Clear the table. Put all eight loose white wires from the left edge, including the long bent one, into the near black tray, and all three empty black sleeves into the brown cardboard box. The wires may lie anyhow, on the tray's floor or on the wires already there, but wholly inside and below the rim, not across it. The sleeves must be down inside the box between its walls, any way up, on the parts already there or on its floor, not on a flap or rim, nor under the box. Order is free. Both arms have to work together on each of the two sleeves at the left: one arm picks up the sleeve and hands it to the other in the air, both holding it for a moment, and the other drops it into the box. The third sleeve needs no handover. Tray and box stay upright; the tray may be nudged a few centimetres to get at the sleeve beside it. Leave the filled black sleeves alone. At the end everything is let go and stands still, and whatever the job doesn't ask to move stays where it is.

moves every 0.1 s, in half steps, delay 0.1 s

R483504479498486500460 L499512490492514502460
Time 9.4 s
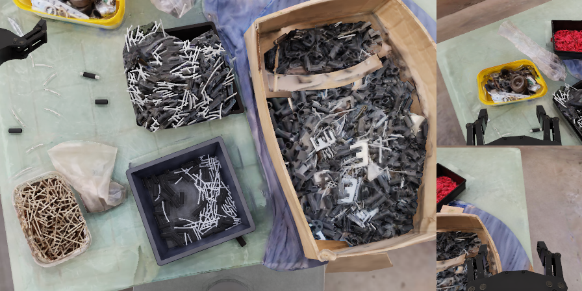C581 R596704326485558580598497520073e587696201 L427710333523559577596500472072e415694207

R464508458494474498460 L501522480486528505460
R461512446492468496467 L493528476482532509460
R457512444492466496486 L495532476483534511469
R461514442492468494495 L495530476483534511481
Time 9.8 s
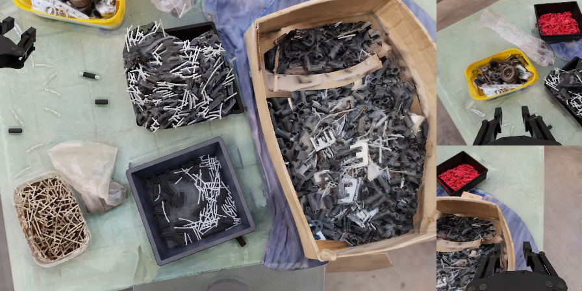C581 R587706317469562572591498541028e593692196 L427715328536568564587500451019e405687209

R459514442492466494500 L495530476483532511492
R457514442492466496500 L495528478485532513500
R459514444492466494500 L497528476487534513500
R457512442494466494500e553454471 L495528476487534515500
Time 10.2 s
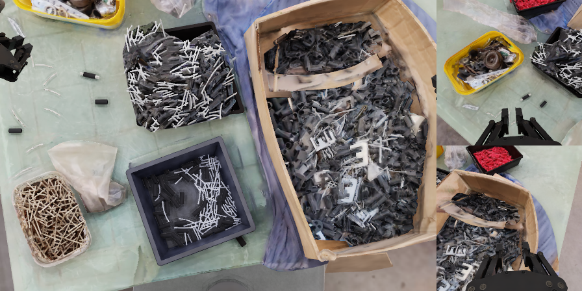C581 R579708306455566560579498562028e601686190 L428720323544577547573500431011e394677214

R455512442494466494500e559446473 L495530476487534517500
R457518440492466492500 L495528478489534517500
R455516440492466492500 L495528478489532517500e472448535
R455514442494466494500e546450492 L495526478489532517500e474448537
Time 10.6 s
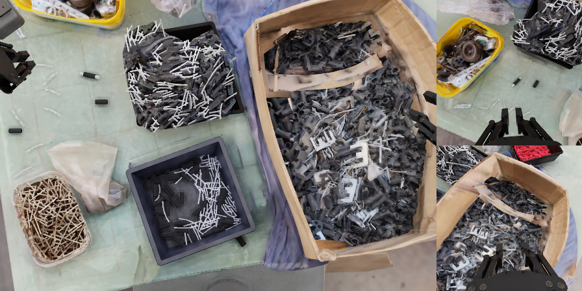C581 R570710295445570545562498579028e611678187 L427726318544585529554500416011e388668220

R455512442496464494500e552442495 L493526476489534519500
R459516440493464490500 L495528478491534518500
R455514440494466492500 L497526480493534516500
R455512442496466492500e541448512 L497526480495534516500e494474530
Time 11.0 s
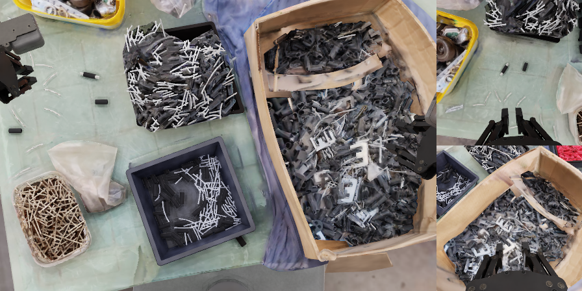C581 R561712283439574528540498591028e619668188 L426732313538592513532500405011e386662227

R455514442498466492500e545438520 L499528482495532518500e493474528
R457516438495464490500 L493530482497532520500
R455514438496464492500 L497530484497534518500
R453510446498464492500 L499530484497534518500
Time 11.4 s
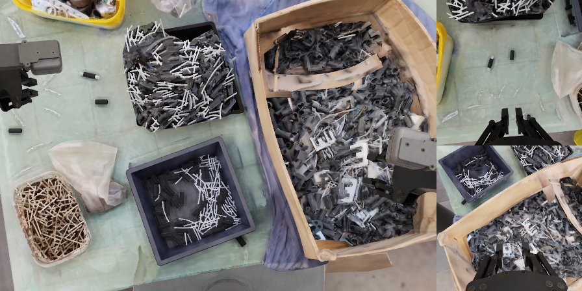C581 R552715272438578511517499599028e625660192 L426738310527596503509501400011e386659232

R449510449500464492500e529458551 L501530488499534518500e503488526
R446512455500464492500e523468561 L501532490501534518500e501484526
R448516457499464490500 L495532490501534518500
R467506480502480496500 L500518494501520510500
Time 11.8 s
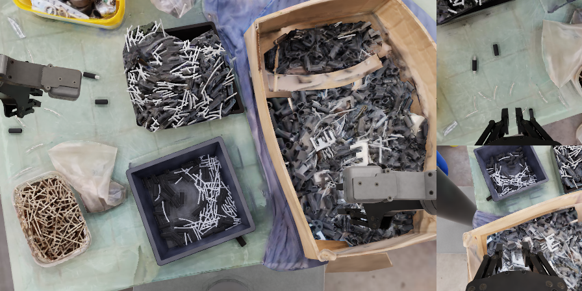C581 R542718262443582495492500600028e628656201 L425744308514599498484500401011e387659236

R465502488502482498500 L504516496500516508500
R465510484502480496500e494516544 L500520498503520512500e501488516
R457506484502480498500e494512548 L506522494503522510500e501484518
R478504491502488498500 L500510498502514506500
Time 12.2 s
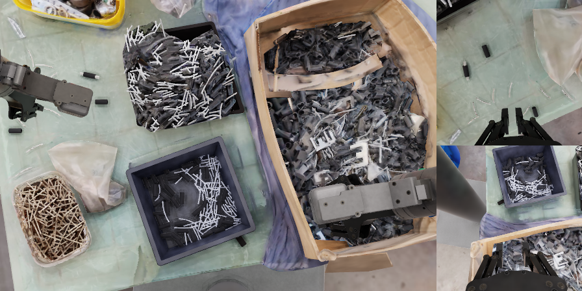C581 R535720258446583489480500598028e627661208 L426748307508600498472500404011e388658238

R480502495500488498500 L496508500502510506500
R480506493500488498500 L498510502502510506500
R478504497502490498500e498498534 L502510498502510506500
R486504495500492498500e504486532 L504508500502510504500e499486512
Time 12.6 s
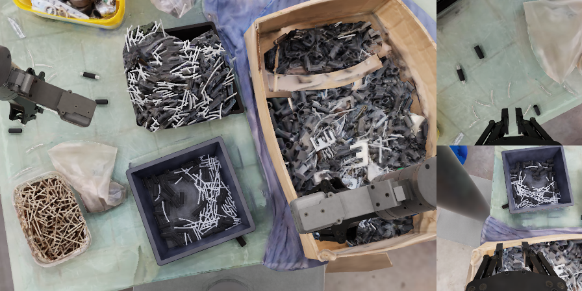C581 R530721257447584485472500596028e625663213 L425750307503600499466500406011e388657240

R492504498502494498500 L502508500500508504500e499482514
R490504499502494498500 L496504500500508504500
R488504497500494498500 L496504502502506504500
R486504497500494500500e499492528 L498506502502506504500
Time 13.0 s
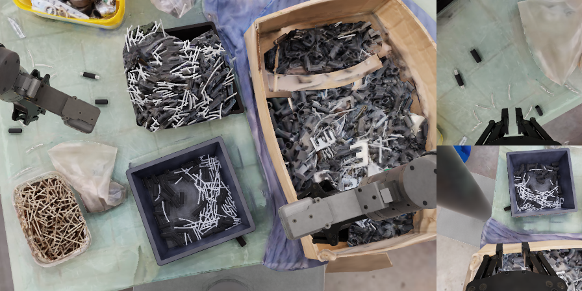C581 R529721256449585483468500595028e625662218 L425751307501600499461500408011e388656241

R492504500e505482528 L500506500
L504502500
Le498490506
Le498490506
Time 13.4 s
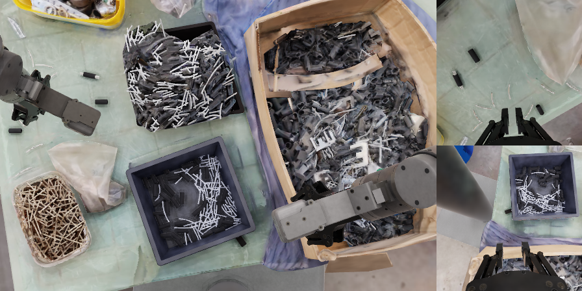C581 R527722256450585482466499594028e625661221 L426752307500600500459500409011e388656242

hold
hold
hold
hold
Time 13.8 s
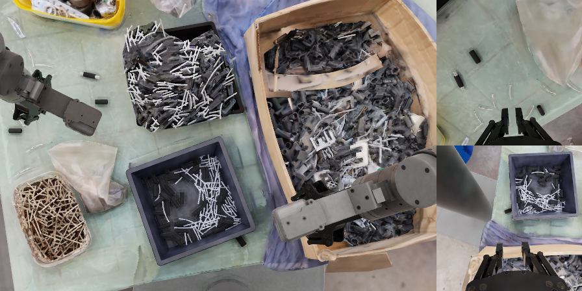C581 R528722256450585482466499594028e625660221 L425752307500600500459500409011e388655242

hold
hold
hold
R494510496500482496500 L498524502
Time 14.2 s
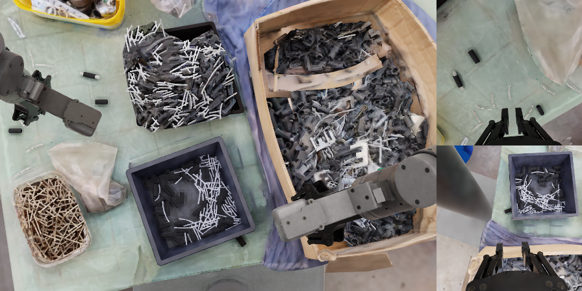C581 R528722256450585482466499594028e624662222 L425752307500600500459500409011e388655242

R486520493502466496500 L498546504
R478522493504462496500 L498560500
R482522493502462496500e473506565 L498560500
R482522493502460496500e473496569 L498546498
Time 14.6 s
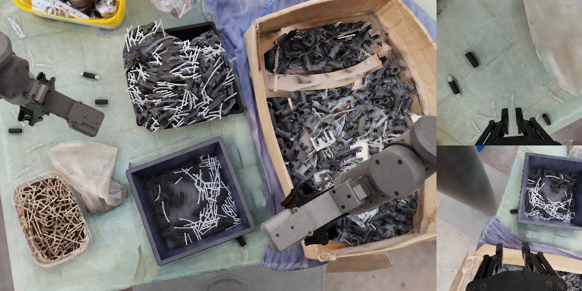C581 R525726253458586471444500583028e620665230 L425761308500600500459501409011e390658244

R486524499506460496500 L498532496
R482524495506460496500 L498520498
R482524493504462496500 L500514498
R484524493504460496500 L500508498e500492508
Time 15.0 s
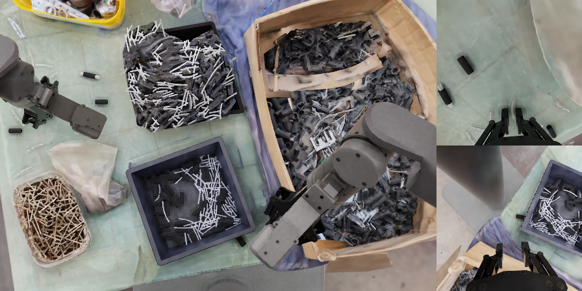C581 R521731252470588464423500563028e613665242 L425765308500600500459500409009e392660245

R486524495504460496500 L500508498e500490508
R484524495506460496500 L498508494
R484524495506462498500 L498508494
R486524493506460498500 L498508494
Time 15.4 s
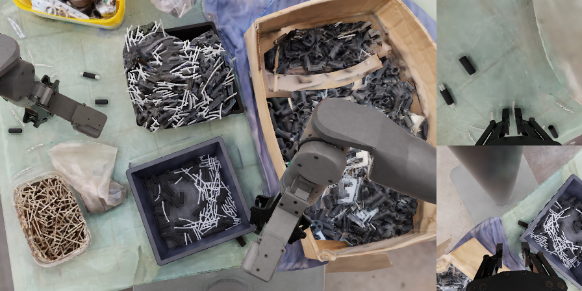C581 R518736251482590460408499539028e605663254 L425765308500600500459500409009e392659246

R486524493506460498500e451482553 L498508494
R484524495506460498500e447480551 L498508494
R486524497506460498500 L498508494
R484524495506462498500 L498508494
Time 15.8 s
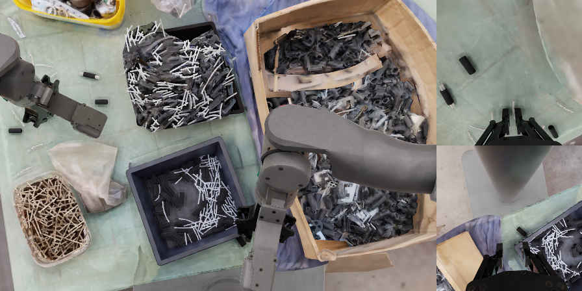C581 R515741249494591460401499512028e595661263 L425765308500600500459500409009e392659246

R484524493506462498500 L498508494
R484524493506460500500e440474541 L498508494
R484524493506460500500e436466543 L498508494
R492526498508460500500 L498508494e500492506
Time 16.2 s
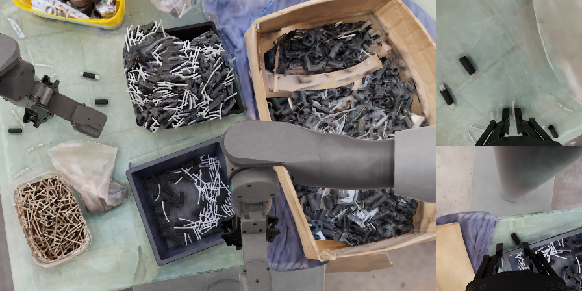C581 R512746247505593463401499484028e584660269 L425765308500600500459500409009e392659246

R490528495506460500500 L498508494e500490508
R493540486502474500500e451492517 L498508494
R495554480502486500500e459492512 L498508494
R509558486502494498500 L498508494
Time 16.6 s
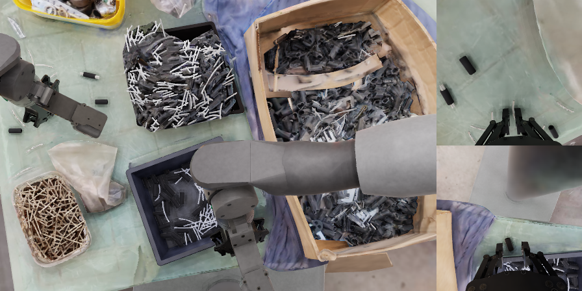C581 R510754245511594468406499465028e575658272 L425765309500600500459501409009e392657247

R507548484 L498508494
R505534484 L498508494
R501522486e484494505 L498508494
R501518490e482490507 L498508494
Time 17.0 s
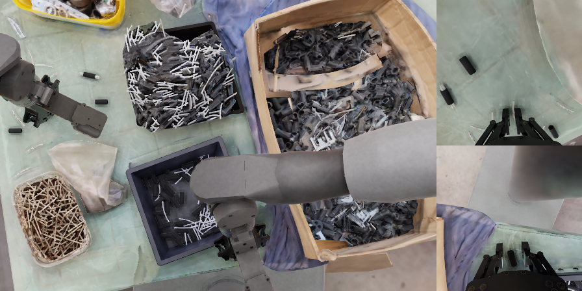C581 R511762242511594467406499465028e572660272 L425765309500600500459501409009e392657247

R502510506 L498508494
R499504512 L498508494
R493500514 L498508494
R491500512 L498508494
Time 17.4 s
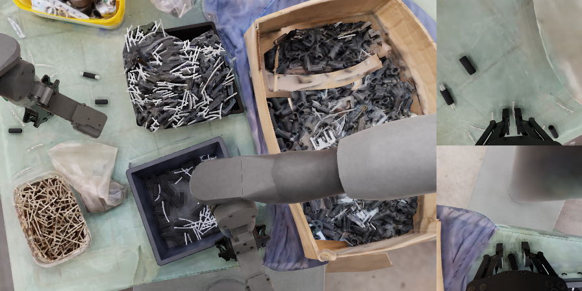C581 R511763244512594467406500465028e570658273 L425765309500600500459501409009e392657247

R491500512 L498508494
R493498512 L498508494
R492498508e490490507 L498508494
R492498508e488490507 L498508494e500492506
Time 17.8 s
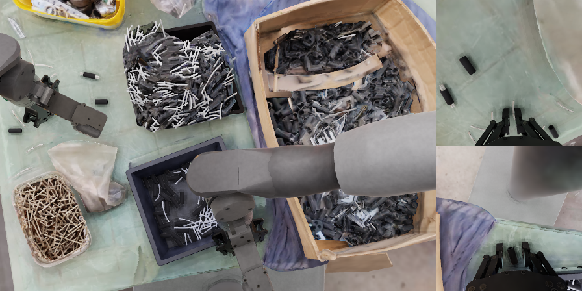C581 R510763246512594467406499465028e569658273 L425765309500600500459501409009e392657247

R495500512 L498508494e500492506
R497500510 L498508494
R498502502 L498508494
R498504498 L498508494
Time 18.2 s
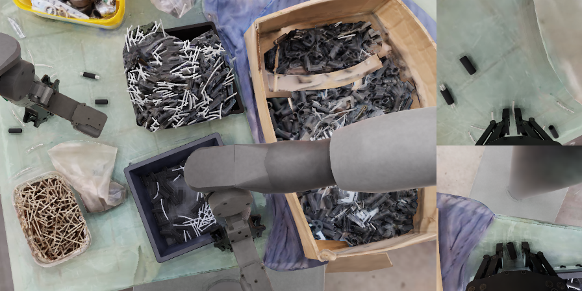C581 R510763247512594467406500465028e568657274 L425765309500600500459501409008e392656248

R498504498 L498508494
L498508494
L498508494
L498508494
L498508494
L498508494
L498508494
L498508494
L498508494
L498508494
L498508494
L498508494
L498508494
R500502500500500500472 L498504494498500500491
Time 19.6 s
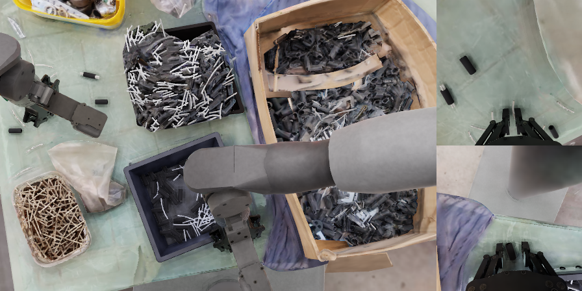C581 R510763247512594468406500465028e567657274 L425765309500600500459501409008e392656248

R500504500500500500472 L498502494498500500491
R500502500500500500484 L498502494
R502500500500500500491 L498500496
R502500500500500500491
